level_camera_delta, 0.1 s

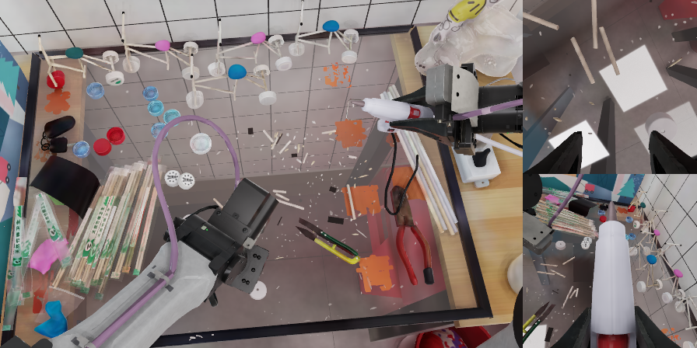R 182 572 317, -89 42 19, 8 -28 96, 24. L -41 785 171, 8 98 18, 91 0 -42, 44. Camera 853, 0 93 38, 100 0 0

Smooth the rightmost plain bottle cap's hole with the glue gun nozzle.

R500500500500500500486 L516493479501499499501
